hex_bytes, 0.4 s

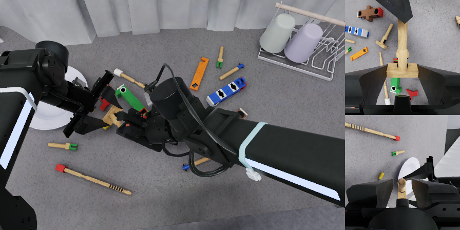R -99 546 178, -77 63 12, -62 -78 9, 33. L -142 587 241, 52 85 4, -61 40 -68, 50. Camera 756, 1 92 38, 100 -1 0

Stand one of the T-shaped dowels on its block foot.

7FE8087FE80A7F9802FFF800800800800800800E87
